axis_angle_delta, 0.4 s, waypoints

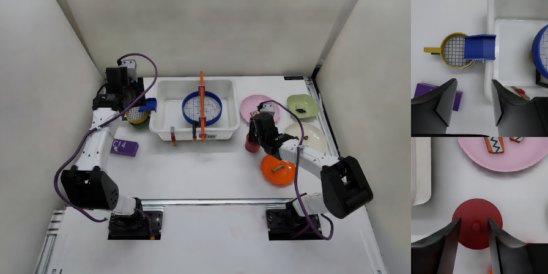R 340 -187 106, 79 0 -61, 0 -100 0, 34. L 398 296 269, 79 2 -61, 4 -100 3, 46. Camera -201 36 959, 52 0 -85, -1 -100 0

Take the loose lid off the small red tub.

right position: -0.3 -0.3 -0.9; rotation: -0.65 -0.18 0.74 1.3; gripper: 3.4
left position: 0.0 0.0 0.0; gripper: 4.6
